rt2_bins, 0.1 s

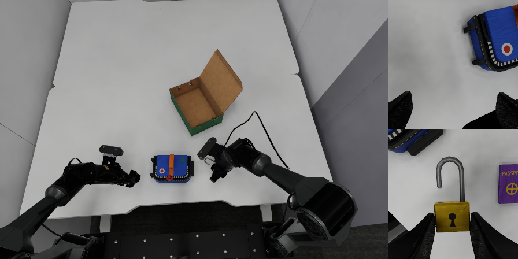R 237 -134 102, 12 13 -98, 77 -64 1, 32. L 221 193 108, 22 -30 -93, -33 -92 21, 84. Camera -21 -36 939, 44 -2 -90, -5 -100 -1

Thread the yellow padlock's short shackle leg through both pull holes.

0 129 137 129 128 128 137 183 128 128 128 128 128 128 41
